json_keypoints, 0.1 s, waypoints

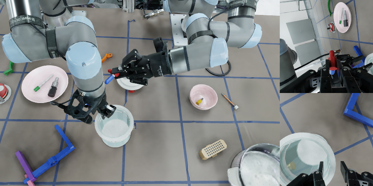R 576 -94 130, 0 0 -100, -42 -91 0, 38. L 501 -27 277, 1 -94 -35, 21 34 -92, 18. Camera 876 14 801, -50 5 -86, 1 100 5
{"right": {"points": [575.5, -94.1, 250.1, 588.3, -67.5, 130.2, 563.6, -120.2, 130.0]}, "left": {"points": [499.3, 85.9, 318.5, 504.9, -20.0, 259.2, 496.9, -33.1, 294.0]}}

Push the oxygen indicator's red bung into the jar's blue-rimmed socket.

{"right": {"points": [575.7, -95.8, 237.2, 588.4, -68.5, 117.5, 563.7, -121.0, 116.9]}, "left": {"points": [498.8, 85.9, 318.9, 502.8, -23.1, 267.8, 498.8, -30.0, 286.2]}}
